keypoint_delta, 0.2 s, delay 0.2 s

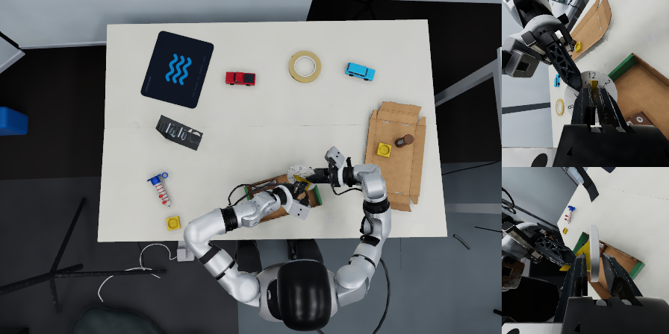R 181 1059 88, -87 49 3, 40 68 62, 23. L 162 1055 57, 75 57 32, -23 69 -69, 6. Camera 1222, 0 99 11, 100 0 0

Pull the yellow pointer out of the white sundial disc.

R545481488498497497502503503 L507499505493510495490521491
